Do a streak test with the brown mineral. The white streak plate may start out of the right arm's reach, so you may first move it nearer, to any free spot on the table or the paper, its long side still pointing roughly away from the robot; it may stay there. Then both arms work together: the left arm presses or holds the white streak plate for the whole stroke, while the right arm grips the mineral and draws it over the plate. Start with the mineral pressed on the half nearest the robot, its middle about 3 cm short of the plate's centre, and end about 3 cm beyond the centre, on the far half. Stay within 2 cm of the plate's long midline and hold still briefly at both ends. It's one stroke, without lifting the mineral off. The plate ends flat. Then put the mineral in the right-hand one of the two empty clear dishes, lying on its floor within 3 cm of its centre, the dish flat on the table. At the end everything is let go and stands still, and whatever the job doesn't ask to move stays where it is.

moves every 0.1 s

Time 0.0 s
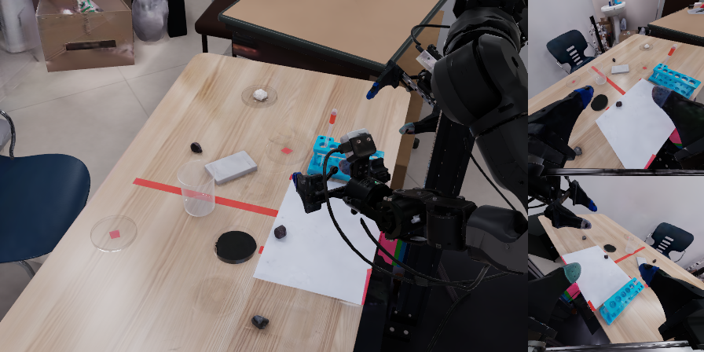C543 R551672480417524450446481582093e636628499 L520677442450530582587514548093e585640367

R486498504501503496500 L495501499499499499493
R471496509502505491500 L491503497497498497493
R472490508502504495500 L492502497498498498500
R471492509503504496500 L492500498498499499500
R467498510502506492500 L491502497497498498500
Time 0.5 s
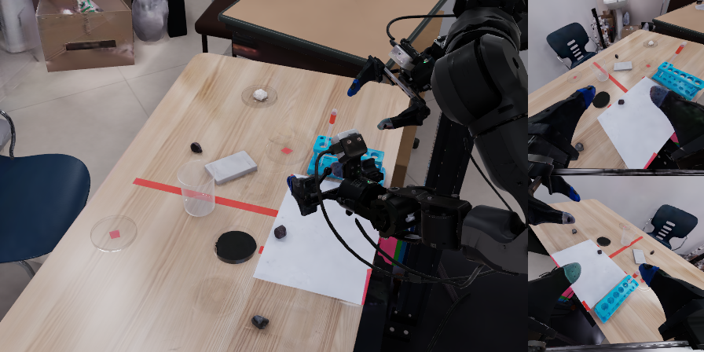C543 R540673484417538459451486586093e633633500 L517678441448534579585512551086e584641368

R462495511502506493500 L489501497497498498500
R476494505501503497500e485513515 L493501498
R477499505502503496500e482514517 L492501498498499499500
R472507507502504491500 L490502497498498498500
R463505510502506492500 L488502496497497498500
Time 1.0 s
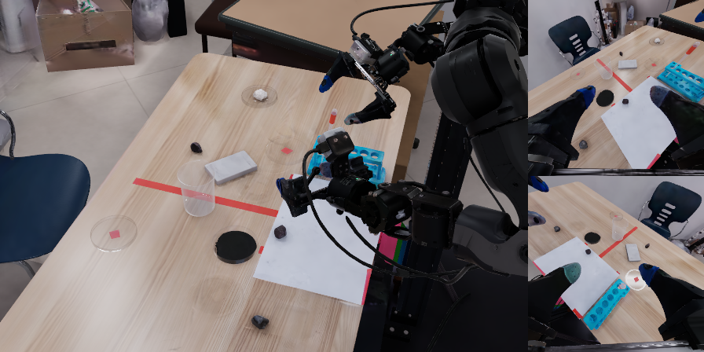C543 R525674488420551467457491590093e623644504 L512678440447538576584510554086e582643368

R476503507501504496500 L492502497498499499500
R477507507501504496500 L492502498498499498500
R473515509501506492500 L489503496497497497500
R466515511501507491500 L486503495496497497500
R478508507500504495500 L491502497498498498500
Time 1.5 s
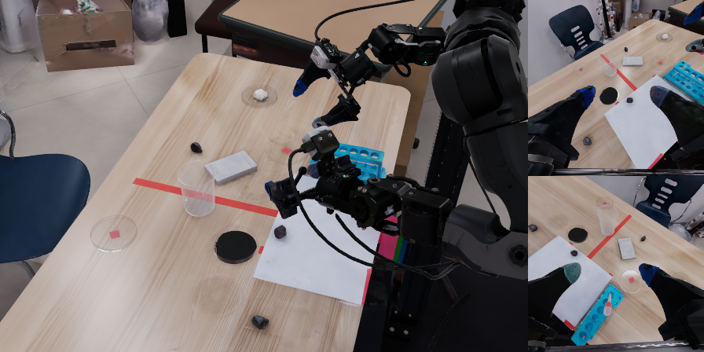C543 R512679492424561475465493593093e608654504 L507678439445542572582508557086e579645369

R480511507500504496500 L491502497498498499500
R476520508500505492500 L489504495497497497500
R470522510501506491500 L486503495497497497500
R480512508501504495500 L490502496497498499500
R482515508501504495500 L491502496497498498500
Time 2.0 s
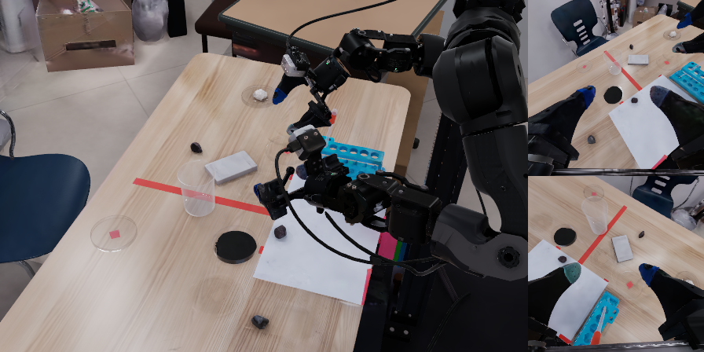C543 R502687495429568480471498596093e594659503 L502679438444546569580507560086e576647370

R478522509501505493500 L489504495497497497500
R474526510501506492500 L485503495497497497500
R483516507501504495500 L490503496498498498500
R485518507501504495500 L491502496498498499500
R481523508501505494500 L490503495497497497500
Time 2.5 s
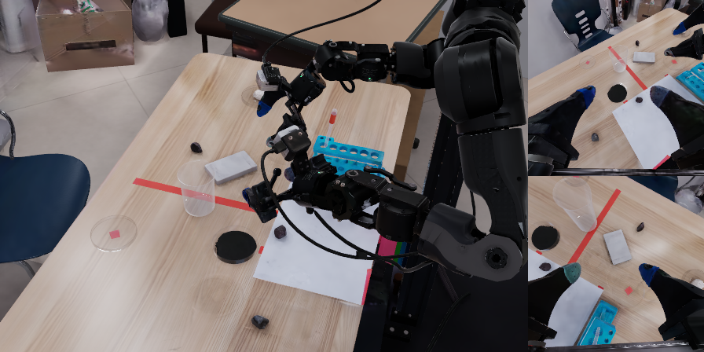C543 R492698498436576486479500598093e582660500 L497680436443551565577506563086e572649371

R479525509500505493500 L489503496497497497500
R484517508500503495500 L491502497498498498500
R488514507501503496500 L493503497
R489514506501503497500 L494503497499498498500
R490512505501502497500 L496503498498498498500
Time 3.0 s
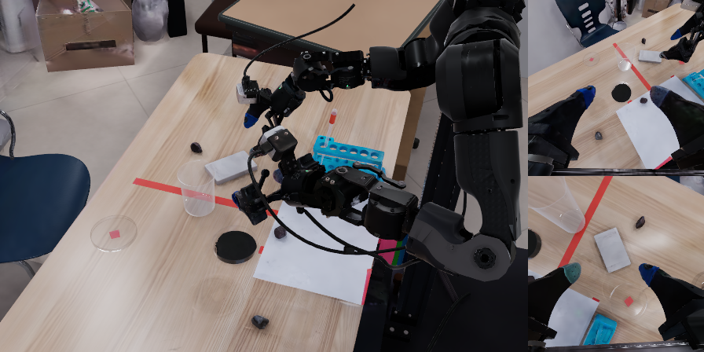C543 R485706500441580489484502599093e572659498 L493680434442554562575505566086e569650372

R492510506501502497500 L497502499
R493507505 L497502499
R494506504501502498500 L497503498
R495506504 L498503498499499498500
R494505504500501499500 L499503498
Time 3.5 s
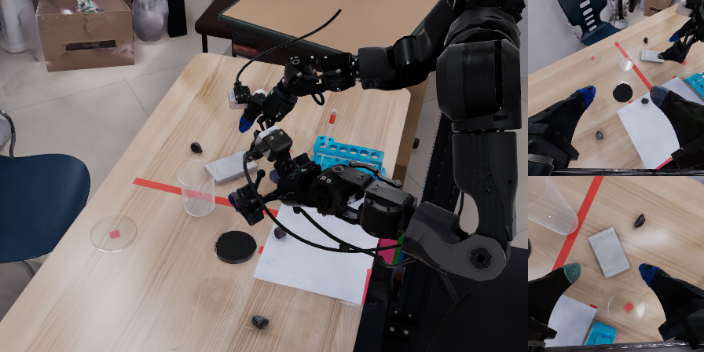C543 R482711501444582491487502599093e566657497 L491680434442555560574504567086e568651373

R495505505500501498500 L498502499
R496504504 L498503499
R497501502 L499503499
R499500502 L501503499
R499500502 L501502499
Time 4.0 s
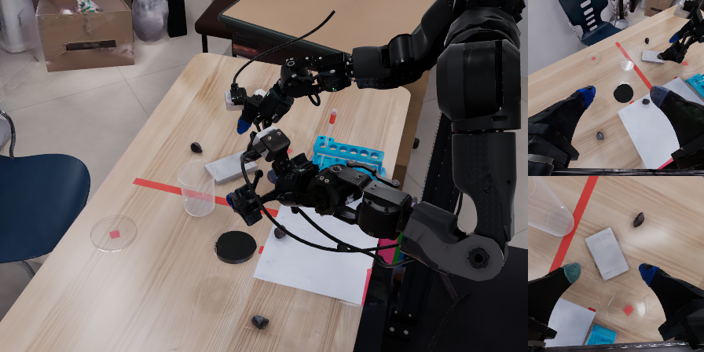C543 R481712502445583491488503599093e564656497 L491680434442555560574504568086e567651373

R499500502 L501502499
R499499502 L501502499
L501502499
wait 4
R501510501
R501518502500501500500
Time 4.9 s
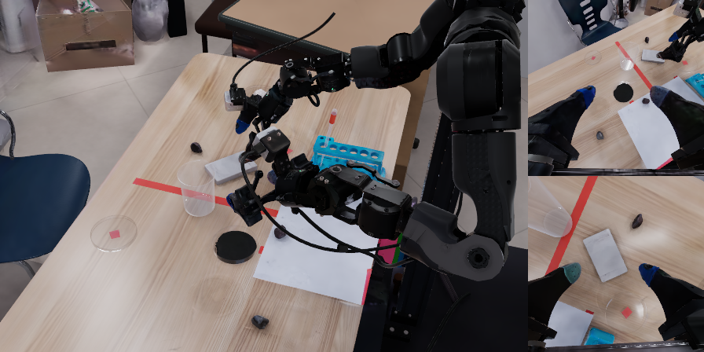C543 R480714503444582492488502599093e563655497 L491680434442555560574504567086e567651373

R503516502
R501513500
R499512500
R501513499
R502511500
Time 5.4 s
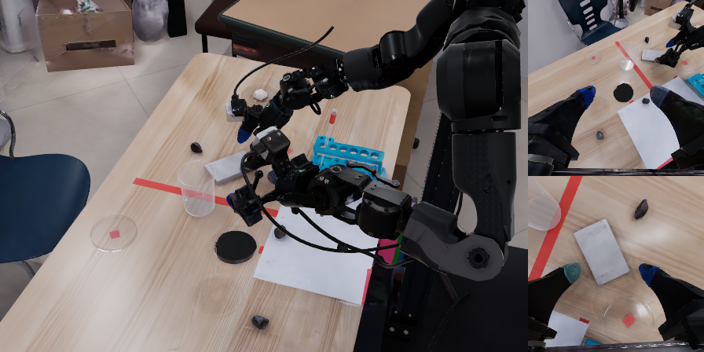C543 R481721503445583492489502599093e559653496 L491680434442555560574504567086e567651373

R500506500
R500505499
R500506499
R501508499
R501508499
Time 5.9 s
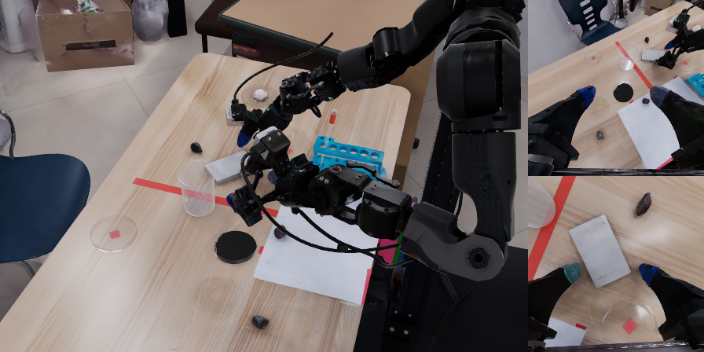C543 R481723503444583492489502599093e556651495 L491680434442555560574504567086e567651373

R501506499
R501503499
hold
hold
hold
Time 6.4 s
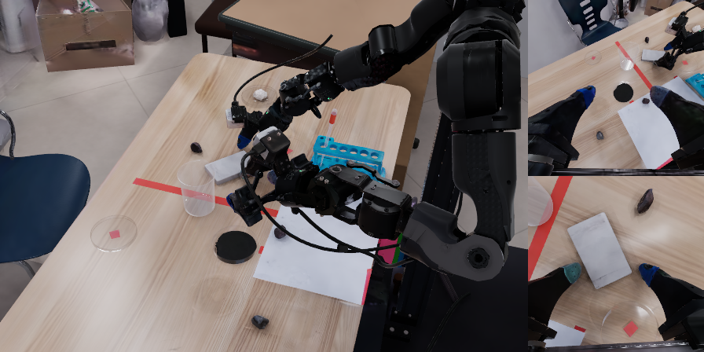C543 R481724503445583492489502599093e553650495 L491680434442555560574504567086e567651373

R501501499500500500460
R501501499500500500460
R500500500500500500460
R500500500500500500460
R500500500500500500460
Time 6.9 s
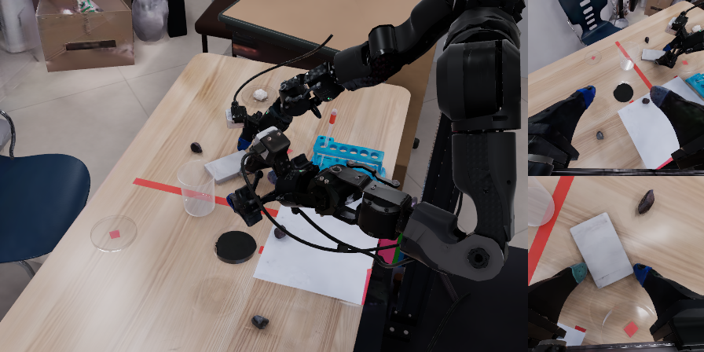C543 R481724503444583492488502599075e553650495 L491681434442555560574504567086e567651373

R500500500500500500460
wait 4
R501487498500502500490
R502474497500504500490
R507467484499510503490
R509465474500515504490
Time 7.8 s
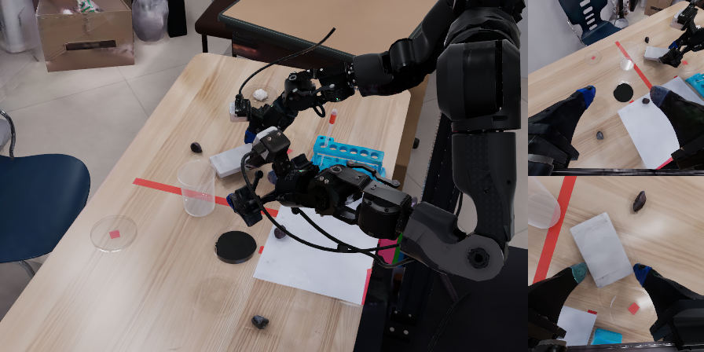C543 R484718502447585499496499600075e564657495 L491681434442555560574504567086e567651373

R513477463498514504490
R514488462498512503490
R514494471499511501490e515505488
R514499471499511501490e512503490
R514502469500511502490
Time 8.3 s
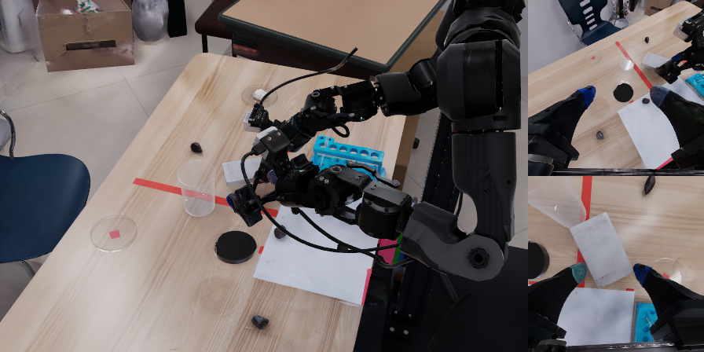C543 R494713485447584512523501597075e575662484 L491681434442555560574504567086e567651373

R514504471500510501490
R510509477499507501490
R505512487500506502490
R506514492500505500490
R507513493500505499490e497499497
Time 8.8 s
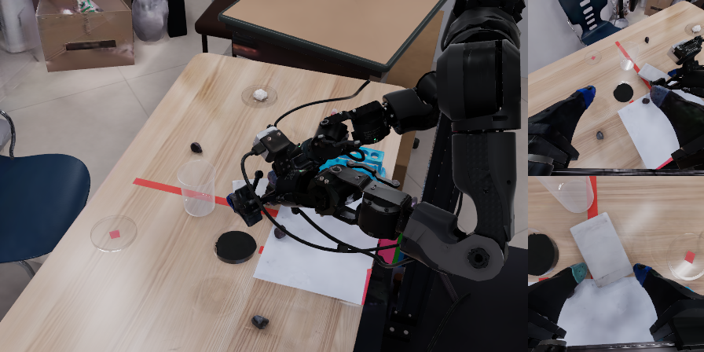C543 R499719475448583518534502594075e577662476 L491681434442555560574504567086e567651373

R503508497500504500490e497499501
R499506499
R496504502
R496504501
R497505501
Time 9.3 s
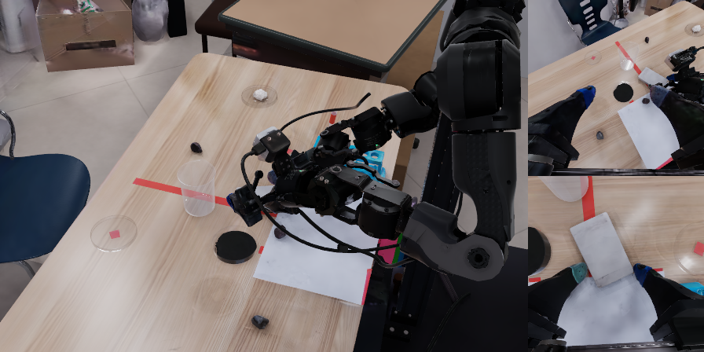C543 R500723475448584519536501593075e576662476 L491681434442555560574504567086e567651373

R497505501
R497505501500502501490
R497502501
R498500501
hold
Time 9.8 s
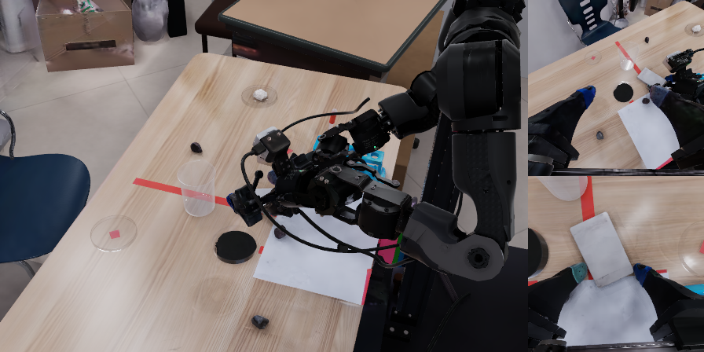C543 R499724474448583519537501593075e574661476 L491681434442555560574504567086e567651373

hold
hold
hold
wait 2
R500500501500500500515
R500500501500500500515
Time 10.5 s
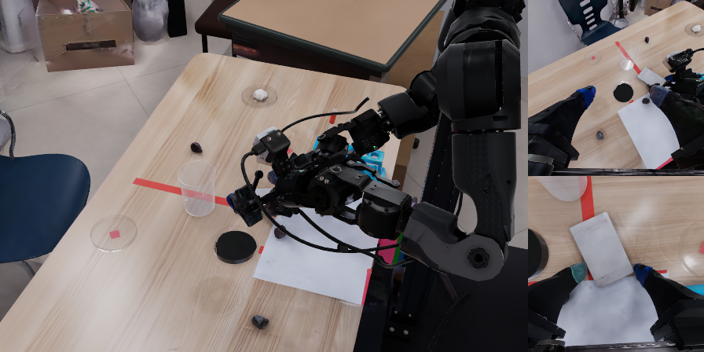C543 R499724475448583519537501593076e574661476 L491681434442555560574504567086e567651373

R500500501500500500512
hold
hold
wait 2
R500496500
R500492499
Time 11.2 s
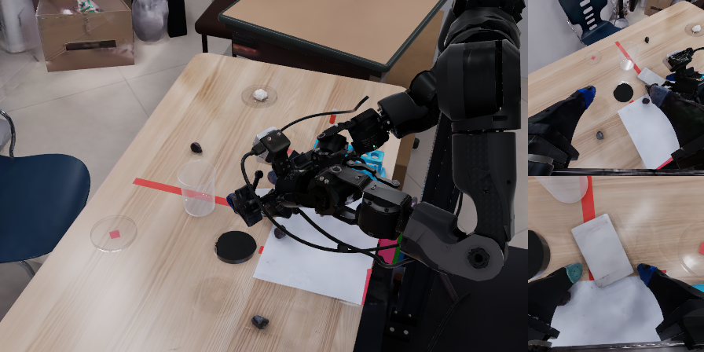C543 R499723474448583519537502593088e575661476 L491681434442555560574504567086e567651373

R499484500
R501481500
R501478499501494502500
R501479497501488503500
R502484495501484504500
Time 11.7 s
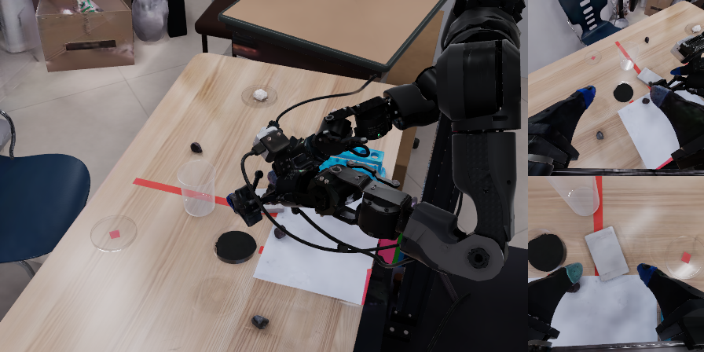C543 R498713474444582514528502596088e578662481 L491681434442555560574504567086e567651373

R502488492502482505500
R503494489502481505500
R504497487501480505500
R504499486500480505500
R504500486500481504500
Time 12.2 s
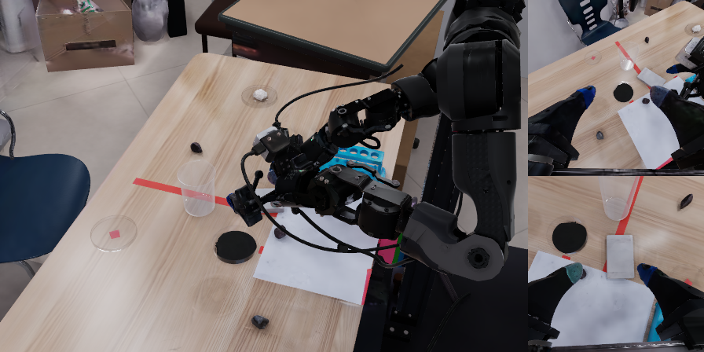C543 R498711467435576494493501600088e582663489 L491681434442555560574504567086e567651373

R505501483500481504500
R505500480499480505500
R505500478499481504500
R504501480499484503500
R503500483499488503500
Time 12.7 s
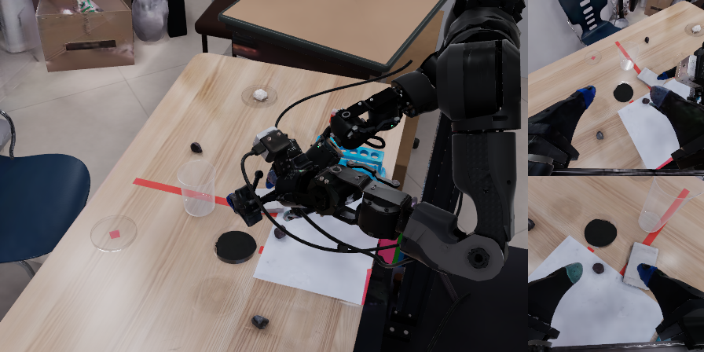C543 R500710456435571472462502592088e582662493 L491681434442555560574504567086e567651373

R504502488500492502500
R503502490500493501500
R502501491500494501500e495499505
R501500493500496501500
R502502494500496501500
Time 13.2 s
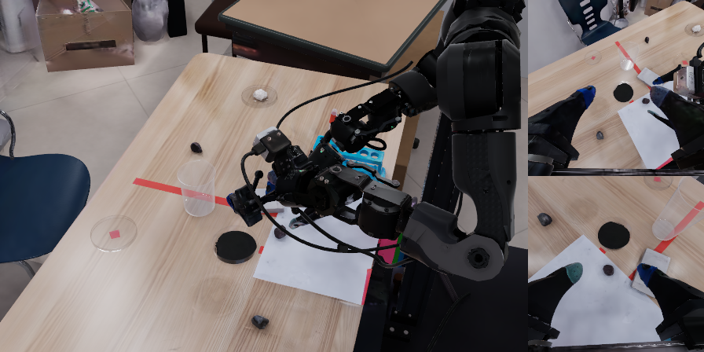C543 R501710451437569464452502588088e581662494 L491681434442555560574504567086e567651373

R502502494500496501500
R502502493500495500500
R501501494500496500500
R500501498
hold
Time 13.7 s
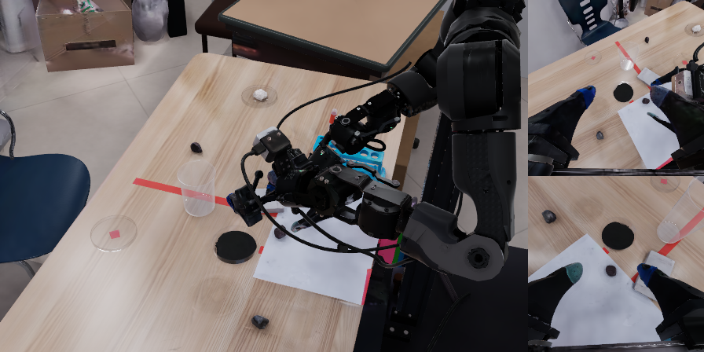C543 R501711449438568461448501585088e580662494 L491681434442555560574504567086e567651373

hold
hold
R500504499500495501464
R499509499500491501464
R499516501501491500478
R499519502501494499495
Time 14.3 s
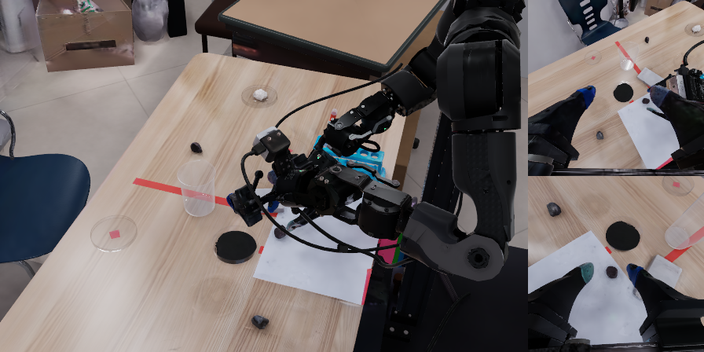C543 R500715448442567454439501579053e577661495 L491681434442555560574504567086e567651373

R500518502501495499500
R500512501501496500500
R499510502
R500509500
R500508500
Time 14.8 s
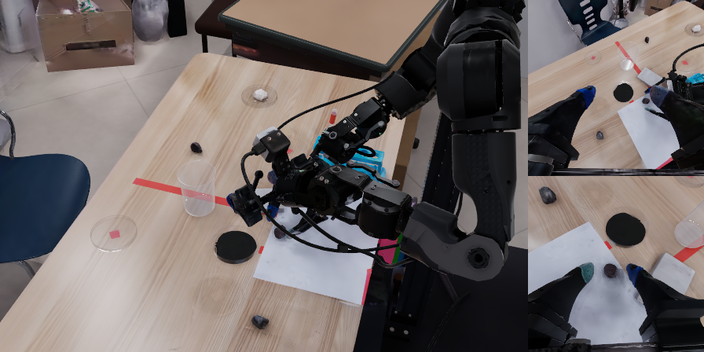C543 R500720448444568452436501577052e574661493 L491681434442555560574504567086e567651373

R501508500
R500508501
R500508501
R500505501
hold
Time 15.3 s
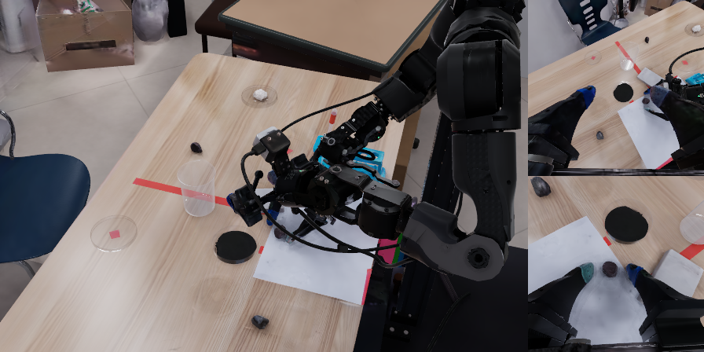C543 R500723448444568452436501577052e572660491 L491681434442555560574504567086e567651373

hold
hold
R500500500500499500460
R500500500500499500460
R500500500500500500463
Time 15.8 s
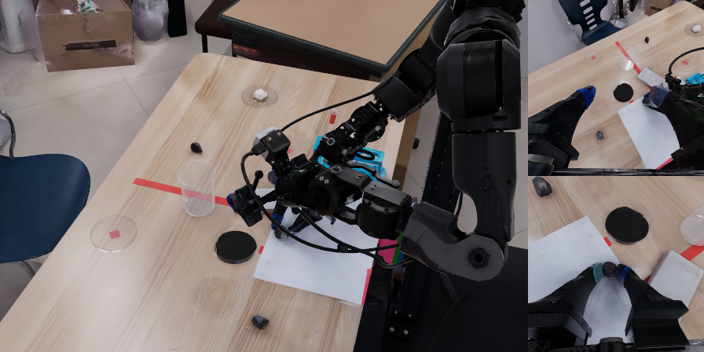C543 R500723448445568452435501576023e573660492 L491681434442555560574504567086e567651373

R501500500500500499478
R500500500500500500478
R500500500500500500478
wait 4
R503486501 L500500500499500500506
R505471502 L500500500499500500506
R514467502
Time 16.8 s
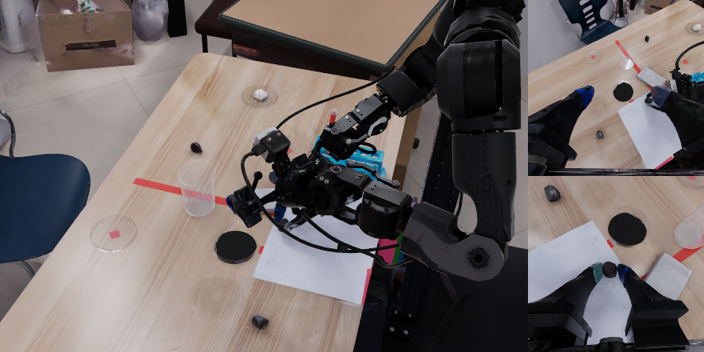C543 R502716448446569452434500575023e576660496 L491681434442556560574504567091e567651373

R523472505498499501490
R525481505
R526486507 L500508510498497497500
R530487509499499501490 L501517519497493494500
R532491509 L501515525499494495500
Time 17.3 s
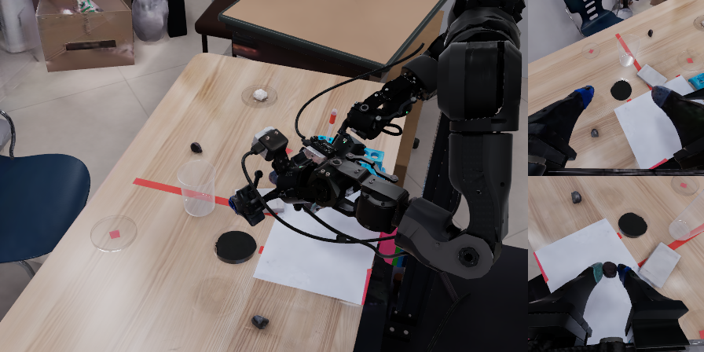C543 R514709451446568450432501574023e588659504 L491685437442561555571504571091e566654376

R529492510500499499490 L501517526498494494500
R529492510 L500520528497492493500
R530493512499499500490 L501521531498492492500
R519496506 L500512520499496495500
R517496509 L500513519499496495500
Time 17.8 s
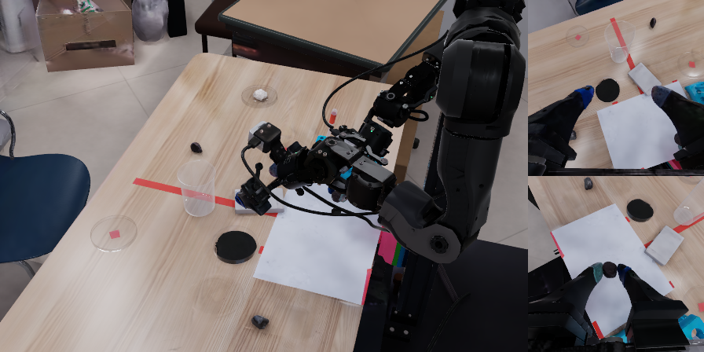C543 R528706457448568449430501572023e599653513 L492695449444570544561499579091e563661391

R521493514 L500519522497492494500
R528494518500499499490 L503523532498492492500
R517495510 L501513522499496495500
R512495511e512489507 L500513519499495495500
R514494516e513485509 L500518522498492493500
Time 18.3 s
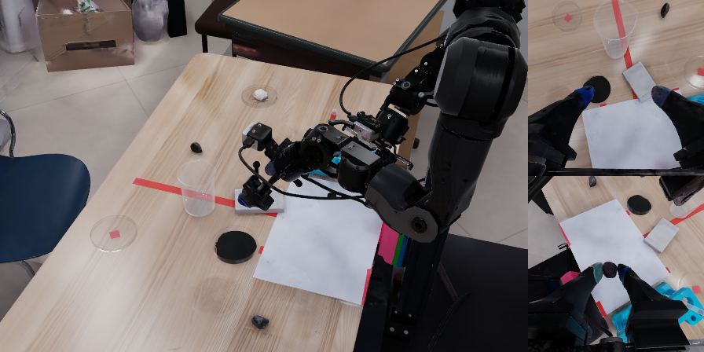C543 R536704463448568448430502572023e605647518 L492703458446577535551497586091e560664402

R517496519 L502520527498493492500
R512497513500499500490 L501513521499495495500e483498516
R505497505 L500511515499496496500e483497510
R501498501 L498510512498497497500
L498509511498496497500
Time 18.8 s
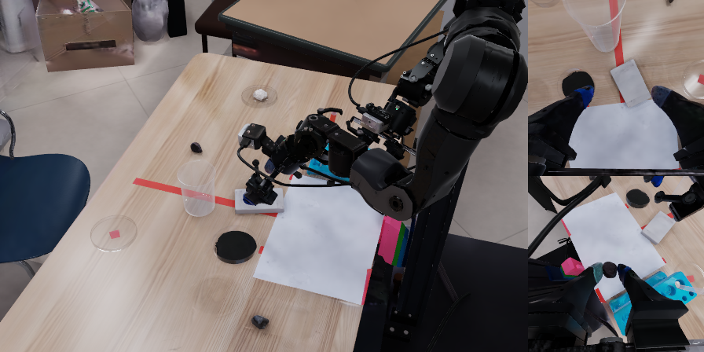C543 R541703469448568448430501571023e608641522 L494712468452584526542495591091e554663413

L499506512500497497500
L499505509
L499504507500498499500e490497504
L500504507500498498500e489497504
L498503507499499499500
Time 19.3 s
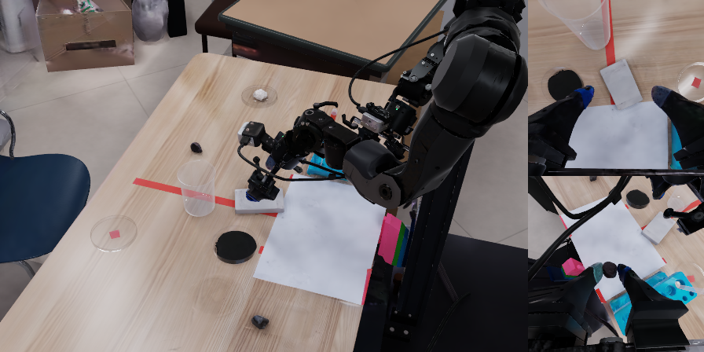C543 R541703468448568448430501571023e608641522 L494715472455586524539494592091e551662417

L497504505499498499500
L499502506
L499500504
L499499502
L499499501
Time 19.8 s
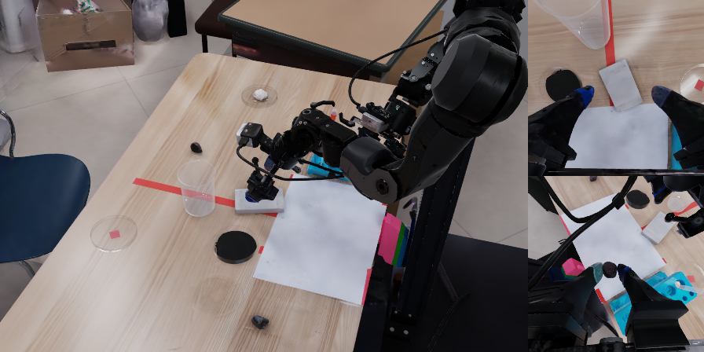C543 R541703468448568448430501571023e608641522 L494716473455586523538495593091e550661419

L499499501
L499499501
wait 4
L499509500
L499517501
L501515499
L502513499
L500512501
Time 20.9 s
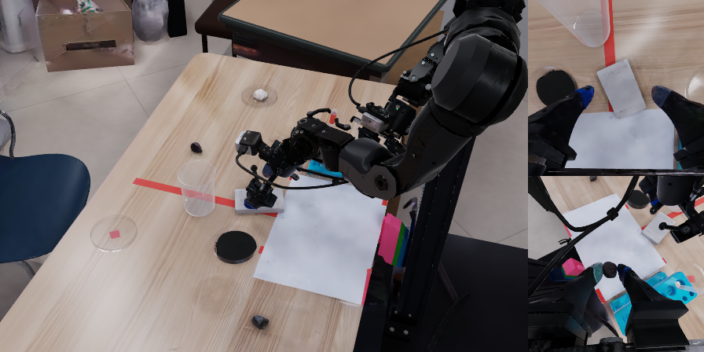C543 R541703468448568448430501571023e608641522 L493721473454586523537495593091e550661421

L501513500
L501510500e493498500
L500505500e492498498
L498504498
L498507496
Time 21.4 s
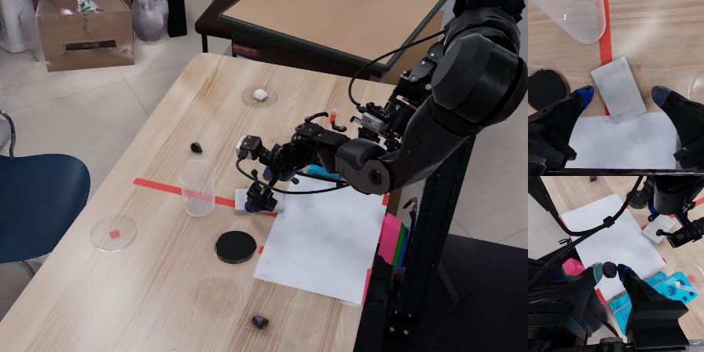C543 R541703468448568448430501571023e608641522 L493725474455586524537494593091e548660422

L500509497
L501509499
L501505501
L501502500
hold
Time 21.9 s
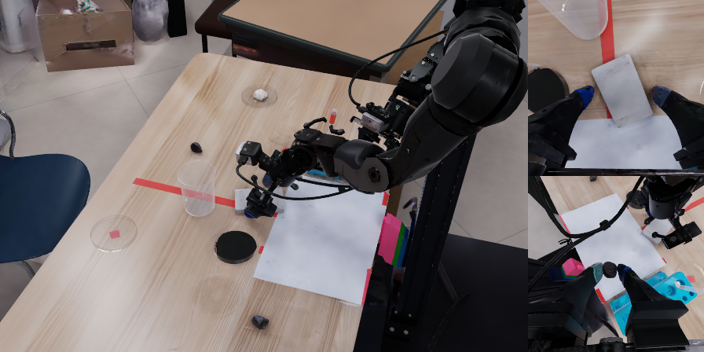C543 R541703468448568448430501571023e608641522 L493728473455586523537495593091e547659423

hold
hold
L501501499500500499460
L500501499500499499460
L500501500500500500460
L500501500500500500460
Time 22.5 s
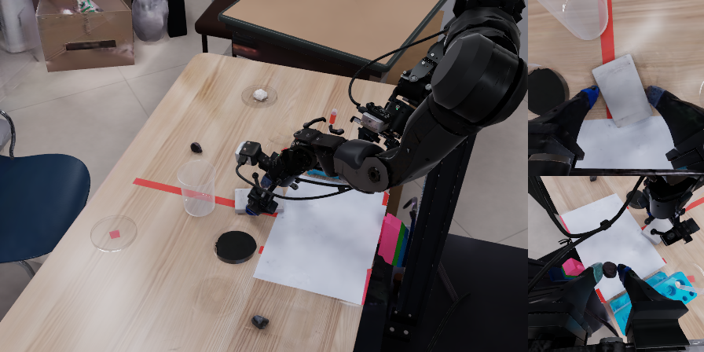C543 R541703468448568448430501571023e608641522 L493728473455586523537494593075e547659423

L501501499500500499460
L501501499500500499460
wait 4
L502488498
L504476496500502500490
L507474486500503503490
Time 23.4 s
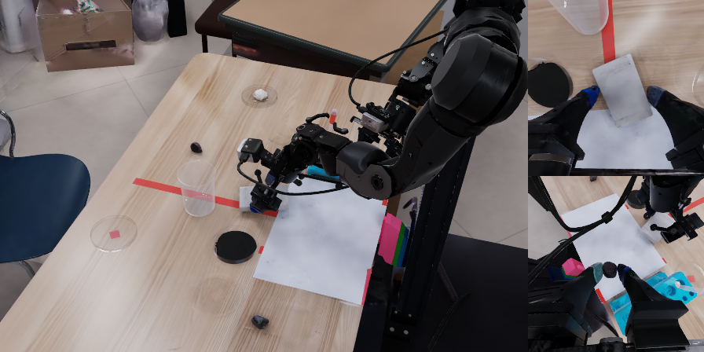C543 R541703468448568448430501571023e608641522 L496725472459588523537493593075e548661420

L512478478501504504490
L512486478500502503490
L515491476500502502490
L516492474501503503490
L516494473500504502490
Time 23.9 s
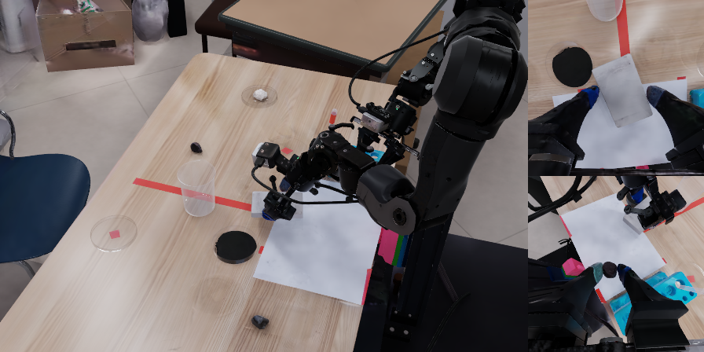C543 R541703468448568448430501571023e608641522 L504718459458587526543493590075e556663402

L519498471499503501490
L519497472500503502490e526496473
L518497473501503502490e527495475
L518501472501502502490
L517502471500503502490
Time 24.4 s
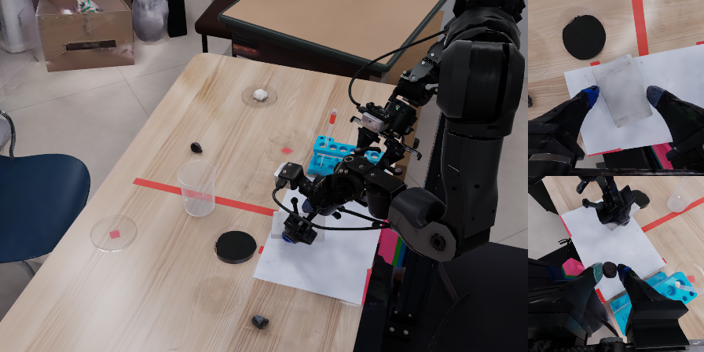C543 R541703468448568448430501571023e608641522 L514719446460587529549493587075e565660389

L517503473500503501490
L512506479
L507508486500502502490
L505509489
L504508489
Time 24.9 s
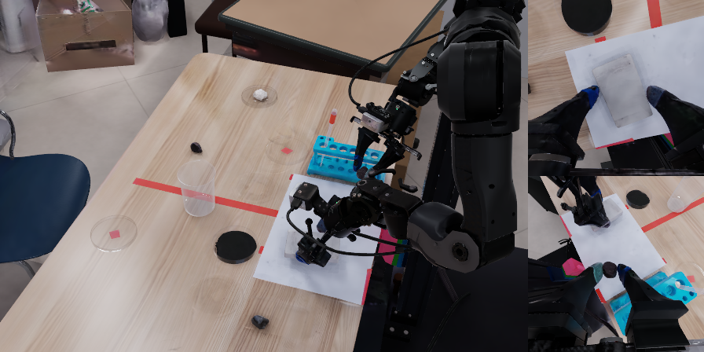C543 R541703468448568448430501571023e608641522 L519722438461587531552493585075e570657382

L502505492
L500504496
L497505499
L497506499
L498506500500501502490
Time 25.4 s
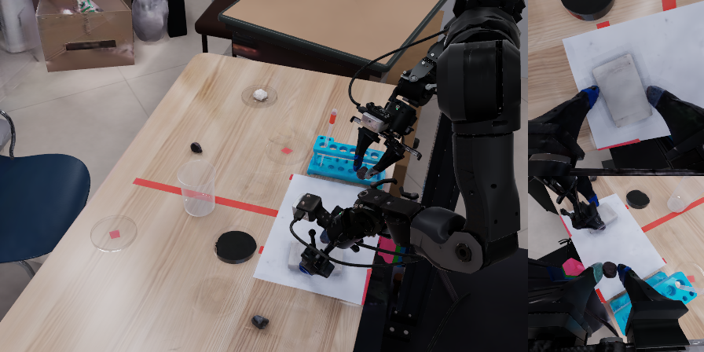C543 R541703468448568448430501571023e608641522 L521726435462588530552494585075e571656381

L497505502
L496503502
L496500502
L498500501
hold
hold
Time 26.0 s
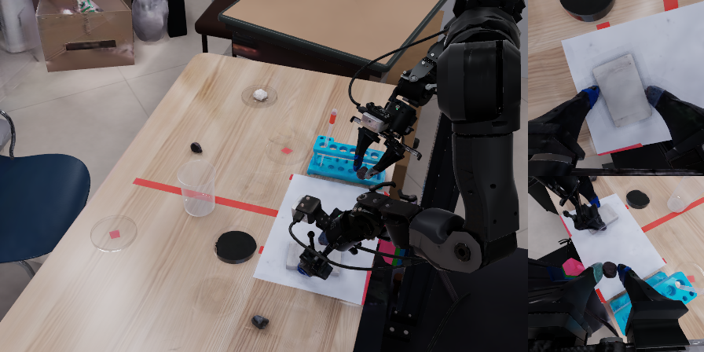C543 R541703468448568448430501571023e608641522 L520728435460587530552494585074e571657382

L499500501500500501517
L499500500500500501517
L499500500500500501513
hold
hold
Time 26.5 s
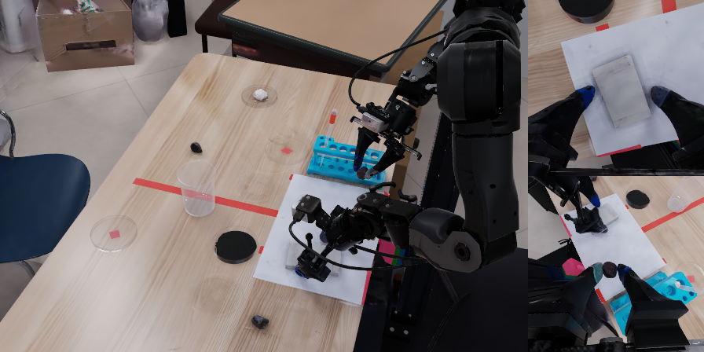C543 R541703468448568448430501571023e608641522 L520728435460586531553494585089e571657382

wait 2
L500495499
L500491499
L499480501
L500473501
L499481501
